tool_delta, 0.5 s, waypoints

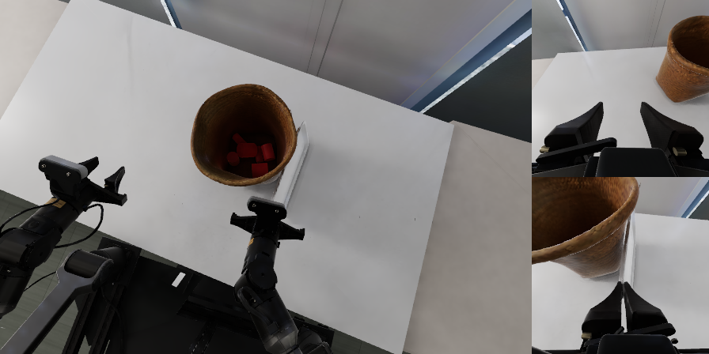R 16 658 56, 15 73 66, 98 -1 -22, 4. L -359 598 143, 21 60 77, 94 10 -33, 62. Camera 843, 0 98 20, 100 0 0

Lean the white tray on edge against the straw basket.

R498501502499500500522 L500500500500500500501
